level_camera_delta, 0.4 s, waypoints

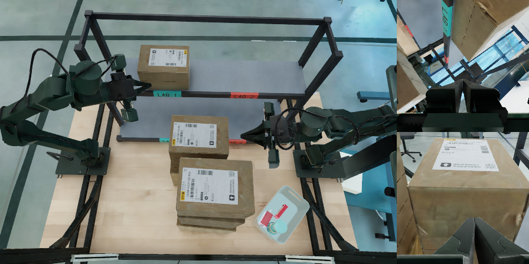R 153 642 291, -96 28 4, 3 -3 100, 0. L -139 600 437, 81 36 46, -17 -60 78, 0. Camera 1028, 2 90 43, 100 -3 0

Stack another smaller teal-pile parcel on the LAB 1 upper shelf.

R500500500500500500500 L533541395468520488500
